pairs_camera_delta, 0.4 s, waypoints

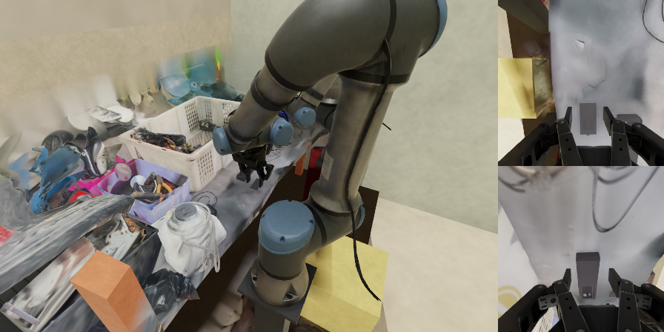R 19 -27 1077, -21 96 21, 88 28 -39, 58. L 22 60 957, -1 83 56, -88 -28 39, 50. Camera 627, 1 -82 -57

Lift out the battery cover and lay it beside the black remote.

R: position x=+13 y=-69 z=-41 rotation rx=-0.2 ry=-0.4 rz=+0.5 grip=+30 | L: position x=+7 y=-65 z=-49 rotation rx=+0.1 ry=+0.1 rz=-0.1 grip=+38
